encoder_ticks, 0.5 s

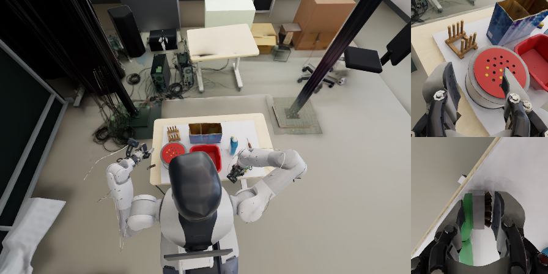R joints 43 -42 -83 -119 -74 -40 -5, 265 -279 15, -15 17 -97, 75 66 0, 34. L joints 103 -67 -122 -128 17 -24 -69, 400 287 264, 75 -57 -33, -52 -82 22, 55. Camera -118 -34 1294, 48 -3 -87, -7 -100 0
2536,1569,1107,695,1203,1590,1989,34,3217,1284,656,589,2245,1770,1261,55

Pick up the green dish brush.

2631,1539,1074,681,1303,1568,1962,0,2904,1422,1025,658,2140,2052,1190,54
